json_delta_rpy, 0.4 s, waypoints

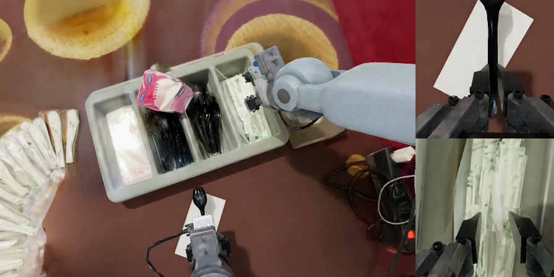R 589 -180 85, 31 7 -95, 27 -96 2, 30. L 272 16 100, 27 0 -96, 1 -100 0, 8. Camera 330 1 782, 25 -5 -97, -20 -98 0

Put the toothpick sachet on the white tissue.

{"right": {"position": {"x": 2.1, "y": -3.3, "z": -31.0}, "rotation": {"roll": -0.4, "pitch": 0.6, "yaw": 0.7}, "grip": 0.19}, "left": {"position": {"x": -8.2, "y": 26.0, "z": -34.9}, "rotation": {"roll": 0.1, "pitch": 0.3, "yaw": -9.5}, "grip": 0.00}}
